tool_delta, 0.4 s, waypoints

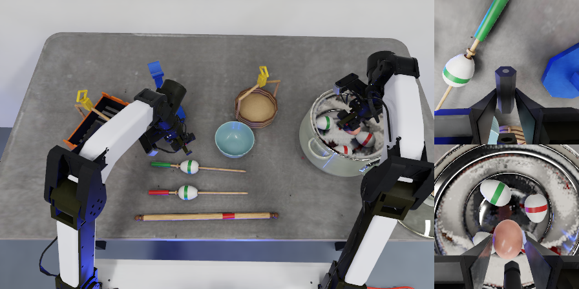R 389 722 433, 2 100 5, 84 -4 54, 42. L -86 795 417, 22 97 12, -51 1 86, 26. Camera 852, 2 89 45, 100 -2 0

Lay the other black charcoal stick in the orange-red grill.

R519471445493509503458 L561496467504498489474
